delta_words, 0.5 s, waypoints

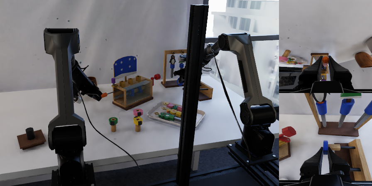R 237 451 1227, -31 75 58, 93 11 36, 14. L -196 451 993, 40 81 43, -71 -3 71, 18. Camera 528, 0 40 92, 100 0 0

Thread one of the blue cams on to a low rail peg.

R right 21 down 3 away 8 tipright 1 close 14 L right 6 down 18 near 8 tipaway 0 close 18
